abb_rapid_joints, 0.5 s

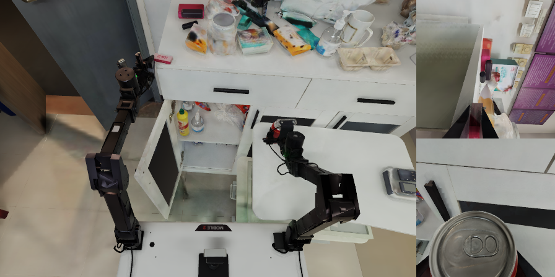R joints 2 91 38 31 0 0, 446 -289 78, 91 3 -42, 3 -100 0, 66. L joints -1 109 96 16 15 -91, 602 244 328, 96 -27 1, 0 1 100, 9. Camera -107 41 949, 50 -2 -87, 0 -100 2
T_ROB_R: MoveAbsJ [2.1,91.3,38.0,31.1,0.2,-0.4], vmax, fine, tool0;
T_ROB_R: g_MoveTo 65.6;
T_ROB_L: MoveAbsJ [-1.4,108.7,95.5,15.6,14.8,-90.8], vmax, fine, tool0;
T_ROB_L: g_MoveTo 9.1;

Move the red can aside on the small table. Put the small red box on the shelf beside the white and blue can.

T_ROB_R: g_MoveTo 52.5;
T_ROB_L: MoveAbsJ [-4.0,107.2,93.2,16.9,4.1,-90.2], vmax, fine, tool0;
T_ROB_L: g_MoveTo 0.0;
